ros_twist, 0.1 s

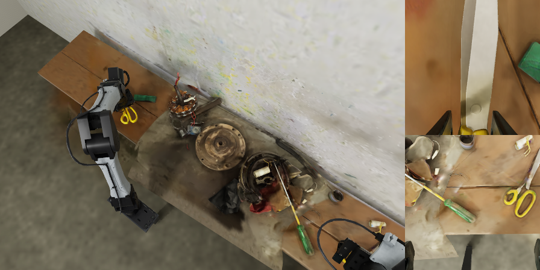R 277 -355 318, 46 1 -89, 1 -100 -1, 98. L 319 640 63, 12 31 -94, 91 -41 -2, 32. Camera 55 1 1056, 33 24 -92, 58 -81 0

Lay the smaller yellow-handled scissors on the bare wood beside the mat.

right_twist: {linear: {x: 0.000, y: 0.000, z: 0.000}, angular: {x: 0.00, y: 0.00, z: 0.00}}
right_gripper: {position: 0.098}
left_twist: {linear: {x: 0.008, y: 0.135, z: 0.002}, angular: {x: 0.00, y: 0.00, z: 0.00}}
left_gripper: {position: 0.026}
